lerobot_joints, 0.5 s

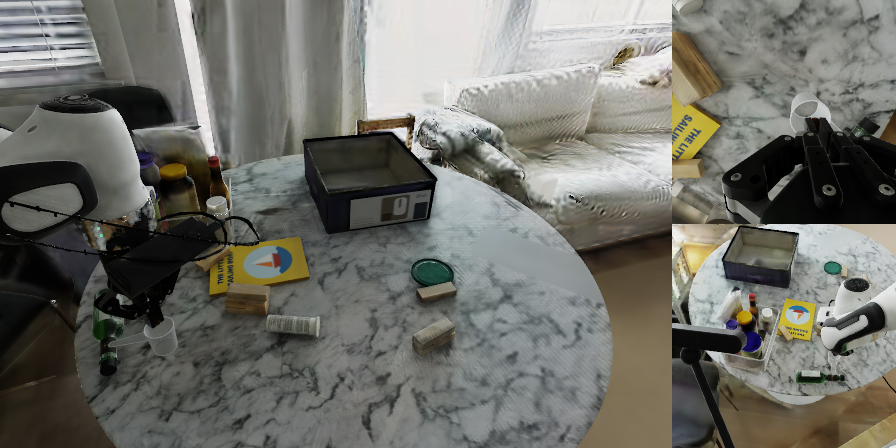R joints 32 1 -35 -153 4 154 -98, 419 -23 76, 0 0 -100, -100 -2 0, 11. Camera 224 -512 566, 67 47 -57, 58 -82 1
{"j1.pos": 32.3, "j2.pos": 0.6, "j3.pos": -35.3, "j4.pos": -152.9, "j5.pos": 3.9, "j6.pos": 154.2, "j7.pos": -98.4, "grip.pos": 12}

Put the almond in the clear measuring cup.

{"j1.pos": 32.5, "j2.pos": 3.5, "j3.pos": -35.0, "j4.pos": -152.4, "j5.pos": 8.3, "j6.pos": 155.9, "j7.pos": -102.0, "grip.pos": 0}
